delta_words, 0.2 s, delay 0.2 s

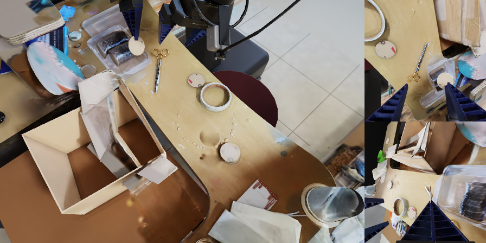R -120 434 466, 6 69 -72, -68 56 48, 1. L -16 406 418, -46 89 -2, -83 -44 -34, 73. Camera 549, 0 89 46, 100 0 0

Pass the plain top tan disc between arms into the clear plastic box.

R left 34 down 54 near 1 tipaway 9 cw 3 tipleft 1 close 1 L right 40 down 30 near 3 tipnear 11 cw 6 tipright 15 open 1
